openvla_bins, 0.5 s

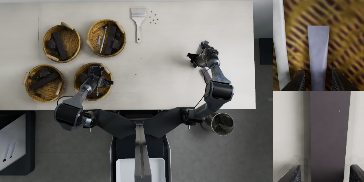R 377 -178 1125, 1 4 100, 89 46 -3, 43. L -219 -48 1128, 0 2 100, 100 1 0, 24. Camera 1146, -1 -4 -100

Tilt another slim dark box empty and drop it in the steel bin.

128 128 128 128 128 128 77 128 126 96 128 128 129 60
